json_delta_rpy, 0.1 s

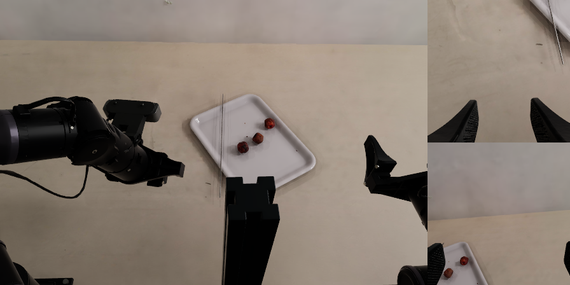R 188 -281 231, 99 11 -9, 10 -99 -12, 100. L 198 119 129, 35 -20 -92, -20 -97 13, 46. Camera -176 -1 687, 62 1 -78, 2 -100 0

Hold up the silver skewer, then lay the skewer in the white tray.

{"left": {"position": {"x": 2.4, "y": -22.4, "z": -9.6}, "rotation": {"roll": 1.9, "pitch": 0.8, "yaw": 1.8}, "grip": 0.45}}
